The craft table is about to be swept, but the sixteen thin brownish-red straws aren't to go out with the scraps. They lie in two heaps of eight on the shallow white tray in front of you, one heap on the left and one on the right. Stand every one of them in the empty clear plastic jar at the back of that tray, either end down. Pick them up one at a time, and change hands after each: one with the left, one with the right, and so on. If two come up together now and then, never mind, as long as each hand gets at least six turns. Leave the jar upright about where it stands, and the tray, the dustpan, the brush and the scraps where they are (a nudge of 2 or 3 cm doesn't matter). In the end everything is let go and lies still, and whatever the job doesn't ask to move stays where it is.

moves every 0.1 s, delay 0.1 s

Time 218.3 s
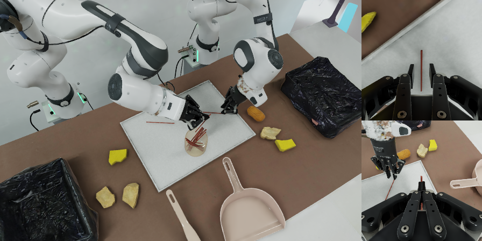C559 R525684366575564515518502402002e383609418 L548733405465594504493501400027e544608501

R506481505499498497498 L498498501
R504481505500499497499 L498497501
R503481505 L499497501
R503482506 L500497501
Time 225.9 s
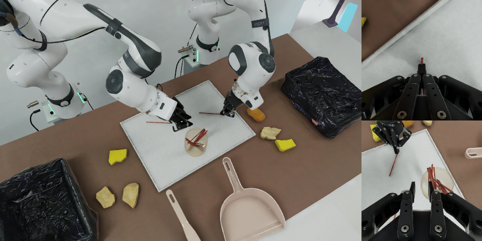C559 R508701372561579512515503401027e378607422 L548737403475597503490501400002e544609500

R456505524499506515500 L499421489486520478499
R457506524499507515500 L500419488483528483499
R458508522498507514500 L500425486481536491499
R458509520498507514500 L501432484481541496499
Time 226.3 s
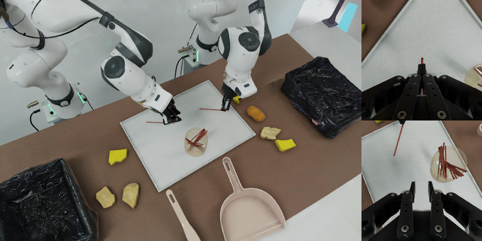C559 R498704379549587509511505401027e371605426 L546718396492599493468491406002e539606510

R458512518498507514500 L499441481479544499499
R458514517497507514500 L494446478478546501499
R459516516497507513500 L489451475476546500499
R460518515496507512500 L485453474474546499499
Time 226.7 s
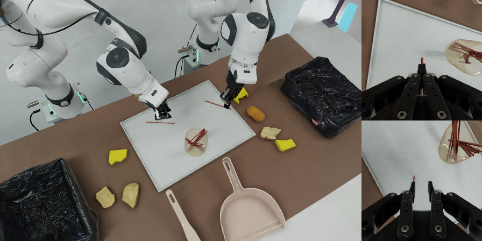C559 R488709385536593507506505400027e367604429 L545702388486596476429474435002e538605516

R462521514496507512500 L480455473472546498499
R463523513496507511500 L478457472470545496499
R465526512496507510500 L474459470469543494499
R467529511495506509500 L472462468468541492499
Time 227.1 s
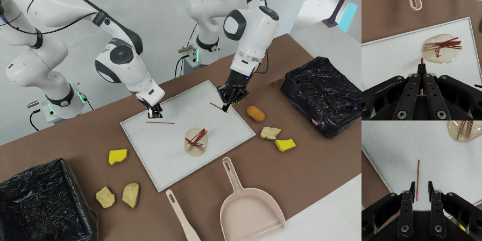C559 R479717389525597504501504400027e366604432 L540692378472587460408463485002e539605517

R470532509495505507500 L466466464467539491499
R474534507495504504500 L463470460467537490499
R482531503496504502500 L457475456468532489499
R487528501496503500500 L453479453470528489499
